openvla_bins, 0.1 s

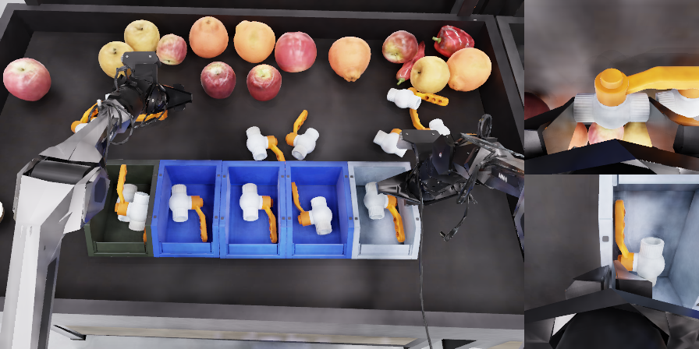R 279 47 855, 0 35 94, -100 -1 0, 3. L -225 -169 1008, -2 -13 99, -100 2 -2, 70. Camera 845, 1 -48 -88

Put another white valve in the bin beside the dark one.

128 128 128 128 128 128 0 129 126 118 129 128 128 160
